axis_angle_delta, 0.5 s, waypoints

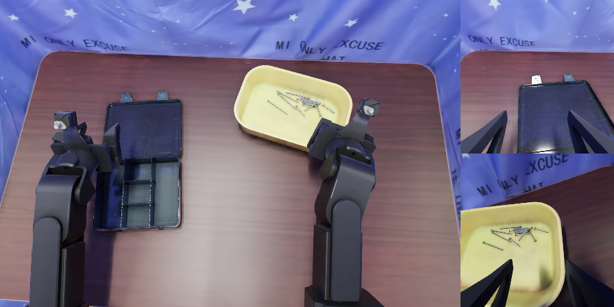R 504 -200 103, 77 -8 -63, -24 -95 -17, 58. L 470 282 119, 88 1 -48, 1 -100 0, 68. Camera 232 -24 723, 31 6 -95, 7 -100 -4

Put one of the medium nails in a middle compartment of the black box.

right position: 5.6 3.9 -1.7; rotation: -0.17 0.98 0.05 13.9; gripper: 3.3
left position: 2.5 5.7 -0.9; rotation: 0.07 0.96 0.27 6.5; gripper: 4.8
